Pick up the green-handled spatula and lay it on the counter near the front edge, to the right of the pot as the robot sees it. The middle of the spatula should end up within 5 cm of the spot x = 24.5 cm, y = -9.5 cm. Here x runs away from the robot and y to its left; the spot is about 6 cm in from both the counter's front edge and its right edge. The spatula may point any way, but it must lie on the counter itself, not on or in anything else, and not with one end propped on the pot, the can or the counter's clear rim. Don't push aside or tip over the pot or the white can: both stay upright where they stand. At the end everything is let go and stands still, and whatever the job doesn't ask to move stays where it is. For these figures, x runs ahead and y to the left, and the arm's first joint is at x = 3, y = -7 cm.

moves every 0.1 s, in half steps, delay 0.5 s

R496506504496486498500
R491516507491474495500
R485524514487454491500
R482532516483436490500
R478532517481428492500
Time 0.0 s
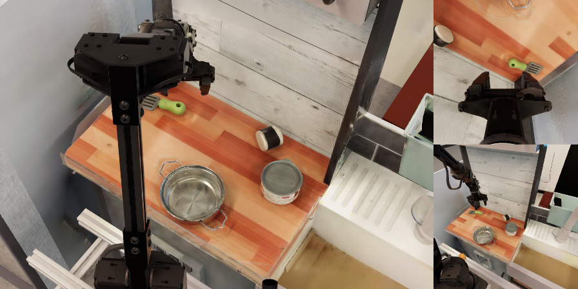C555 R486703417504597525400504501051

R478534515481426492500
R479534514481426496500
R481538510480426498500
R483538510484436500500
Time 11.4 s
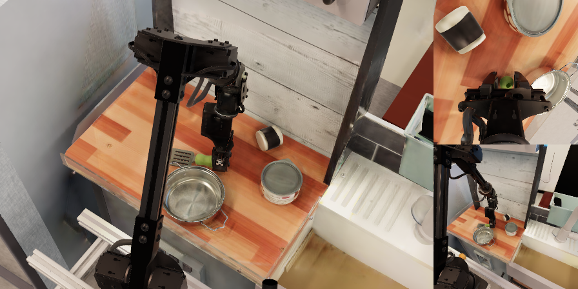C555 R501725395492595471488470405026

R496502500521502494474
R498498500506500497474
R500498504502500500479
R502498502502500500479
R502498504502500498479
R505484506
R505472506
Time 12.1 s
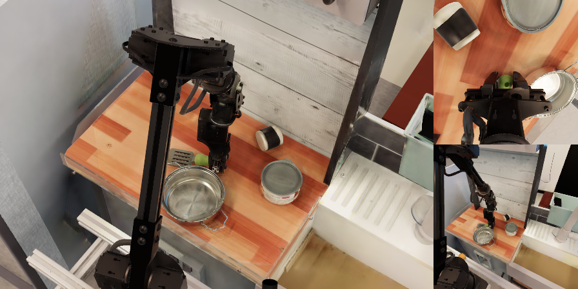C555 R499725395494598483486482403022

R505454507
R509440509
R511448507
R512462503
R510480501
R508490501
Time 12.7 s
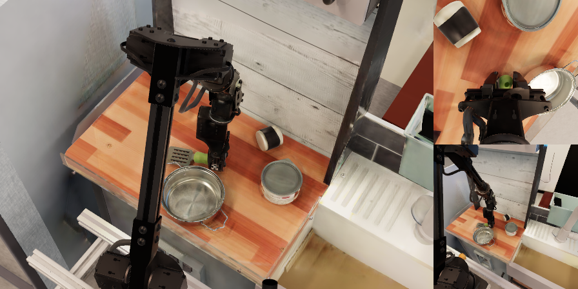C555 R499722395493598482486481403022

R508494501
R508494501
R506494501
R506496501
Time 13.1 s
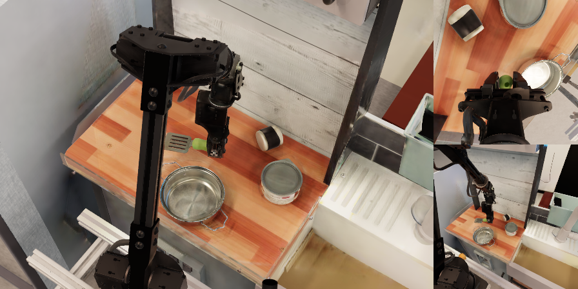C555 R499715396493598483486483402022

R504498502
R504498502
hold
hold
hold
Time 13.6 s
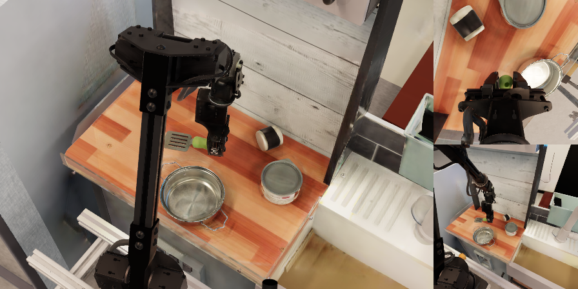C555 R499714396494598483487483402022

R516498480502506500490
R530498460502512500490
R547494436504526500490
R560494425506532497490
R563492420506538497490
R563490420506540497490
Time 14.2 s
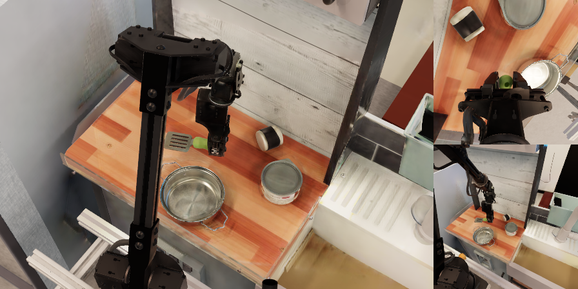C555 R500714395494598483486482403022

R563490420506536497490
R563490418504534500490
R551516436504524500490
R539542451502514498490
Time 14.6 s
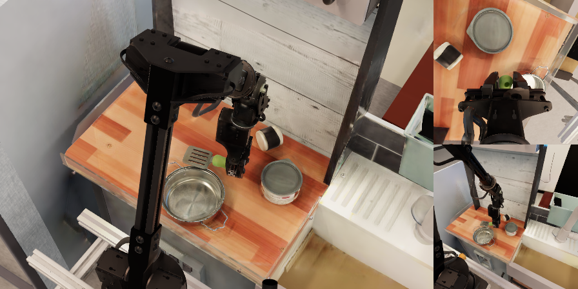C555 R510713382492599487468485407022

R517560474500506500490
R501566488
R495552494
R496536496
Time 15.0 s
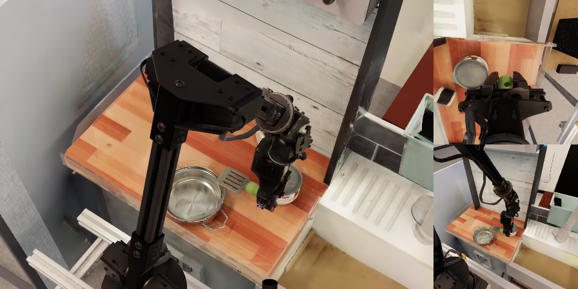C555 R521711369491599492449489414022

R498520500
R498514500
R500508502500502500514
R500504502500502500513
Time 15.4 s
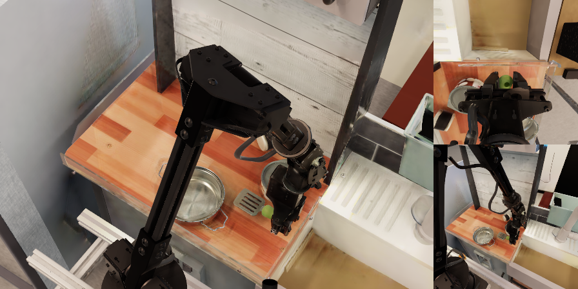C555 R524722365492599492449489415022

R500504502500502500511
R498504500
R498504500
hold
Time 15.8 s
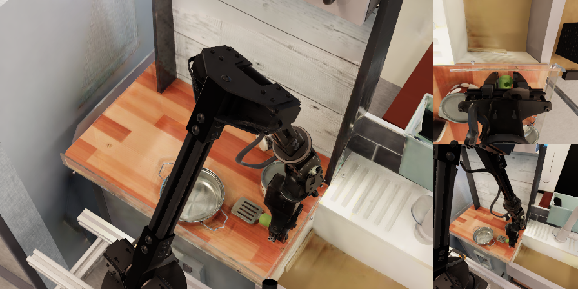C555 R523724365491599491449488415023

hold
R500484502
R502466504
R502446504
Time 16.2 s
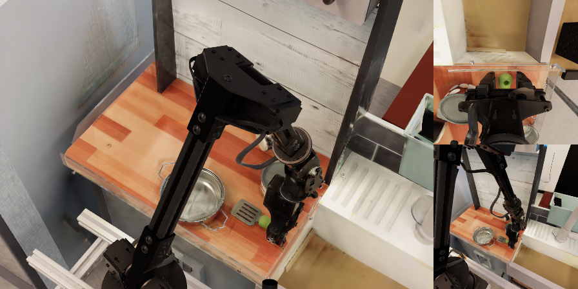C555 R523724365491599491449488415033

R507428505
R504440504502500498518
R502456502502500498518
R502478500500500500511
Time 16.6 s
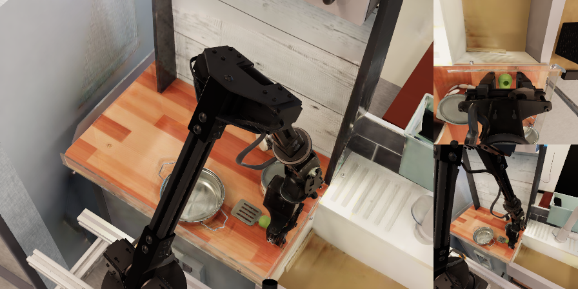C555 R523723365490599491449487415033

R502490500
R500496498
R502496498
R502496498
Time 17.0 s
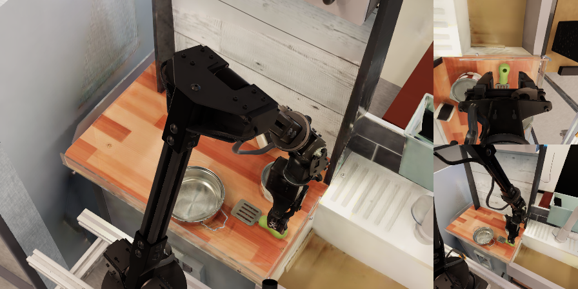C555 R523713365490599492448488415049

hold
hold
hold
hold
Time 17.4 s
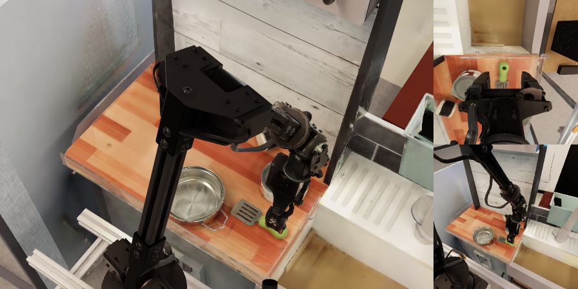C555 R523712365489599491448487415050

hold
hold
hold
hold
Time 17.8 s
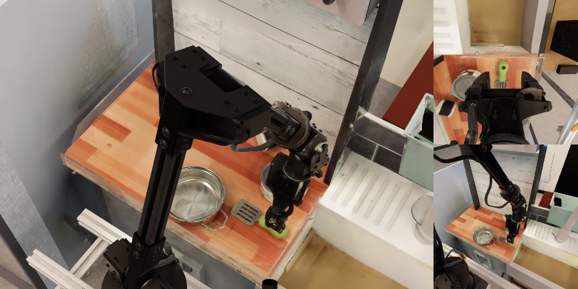C555 R523711365489599491448487415050

hold
hold
hold
hold
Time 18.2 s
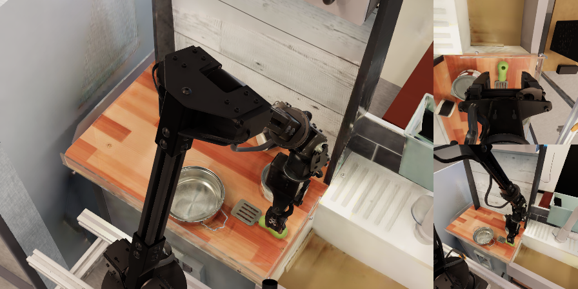C555 R523711365489599491449487415050

hold
hold
hold
hold
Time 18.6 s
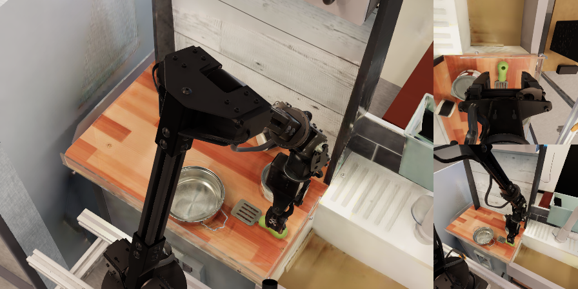C555 R523711365489599491448487415050

done
